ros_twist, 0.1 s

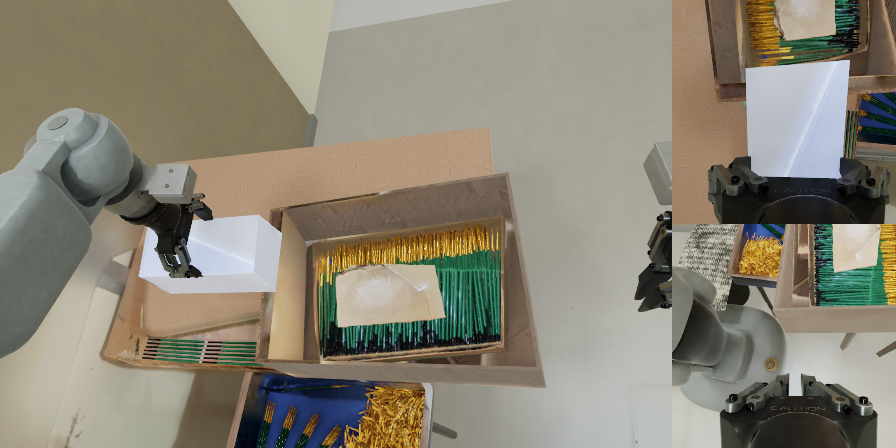R 346 -67 235, -18 31 -93, 97 20 -12, 14. L 391 538 237, 1 14 -99, -100 -8 -2, 89. Camera 153 3 858, 38 42 -83, 18 -91 -38

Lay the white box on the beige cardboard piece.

right_twist: {linear: {x: 0.000, y: 0.000, z: 0.000}, angular: {x: 0.00, y: 0.00, z: 0.00}}
right_gripper: {position: 0.015}
left_twist: {linear: {x: 0.005, y: -0.299, z: -0.004}, angular: {x: 0.01, y: -0.07, z: 0.19}}
left_gripper: {position: 0.079}
